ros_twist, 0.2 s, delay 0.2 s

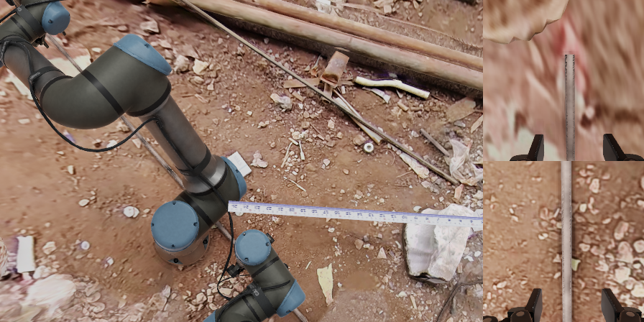R 119 125 62, 0 0 -100, -99 -15 0, 57. L -7 972 63, 0 0 -100, 99 15 0, 57. Camera 9 -2 1608, 15 23 -96, 84 -55 0

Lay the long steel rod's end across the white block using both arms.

right_twist: {linear: {x: -0.003, y: -0.002, z: -0.046}, angular: {x: 0.00, y: 0.00, z: 0.00}}
right_gripper: {position: 0.057}
left_twist: {linear: {x: -0.001, y: 0.000, z: -0.049}, angular: {x: 0.00, y: 0.00, z: 0.00}}
left_gripper: {position: 0.057}
